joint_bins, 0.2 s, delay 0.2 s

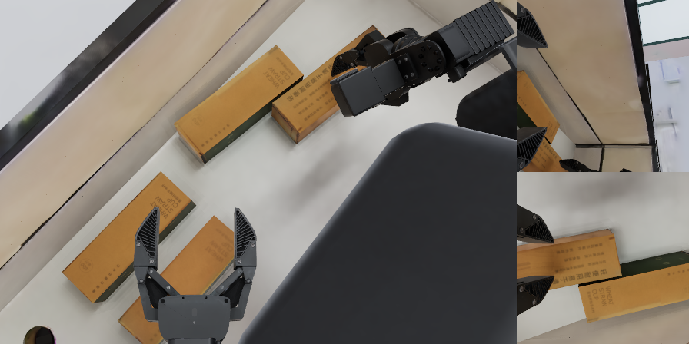R joints 44 -15 -8 -149 64 27 79, 245 -269 100, 34 13 -93, 90 -32 28, 40. L joints 53 30 -13 -146 -5 4 -15, 253 20 229, 69 -70 -19, -73 -68 -10, 90. Camera 148 27 856, 13 -14 -98, -73 -68 0

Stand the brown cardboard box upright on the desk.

111 110 150 136 157 141 149 222 128 128 128 128 128 128 128 212
